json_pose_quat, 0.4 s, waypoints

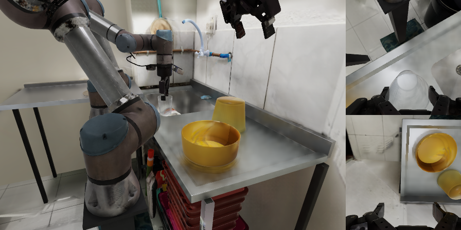R 376 -347 438, 50 0 -86, -2 100 -1, 88. L 310 163 144, 0 0 -100, 50 87 0, 75. Camera 8 -755 442, 33 87 -38, 94 -35 0
{"right": {"position": [0.376, -0.347, 0.438], "rotation": [0.260, -0.010, 0.966, -0.004], "gripper": 0.088}, "left": {"position": [0.310, 0.163, 0.144], "rotation": [0.001, -0.259, -0.966, 0.000], "gripper": 0.075}}

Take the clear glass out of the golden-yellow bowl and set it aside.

{"left": {"position": [0.310, 0.163, 0.110], "rotation": [0.002, -0.260, -0.966, 0.000], "gripper": 0.035}}
